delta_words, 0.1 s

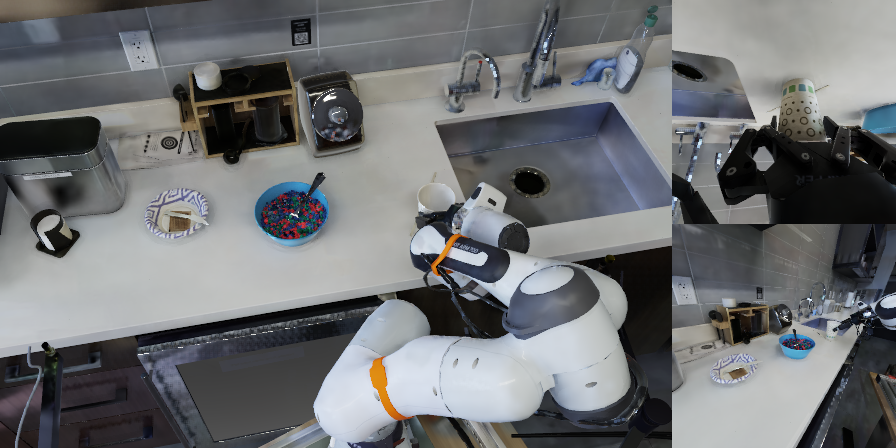R 231 1126 883, -26 65 72, -94 0 -34, 80. Camera 1197, 0 80 60, 100 0 0

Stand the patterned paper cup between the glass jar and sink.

R left 2 up 14 away 1 tipaway 0 open 1
